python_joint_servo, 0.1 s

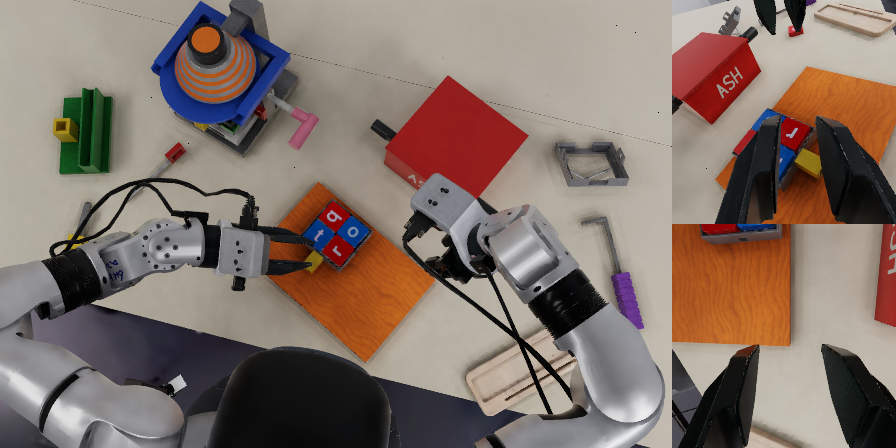R joints -92 -67 74 -5 66 68 39, 268 -117 86, 0 35 -94, 86 -48 -18, 39. L joints -45 76 -63 -17 -41 -17 -19, 233 43 99, 20 -91 -36, -96 -11 -27, 21. Camera 85 -28 911, 23 5 -97, 21 -98 0
right.servo_j([-1.614, -1.163, 1.298, -0.089, 1.156, 1.185, 0.676])
right.gripper.move(0.039)
left.servo_j([-0.786, 1.331, -1.108, -0.290, -0.723, -0.290, -0.334])
left.gripper.move(0.021)

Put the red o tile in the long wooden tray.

left.servo_j([-0.632, 1.297, -1.099, -0.253, -0.638, -0.531, -0.182])
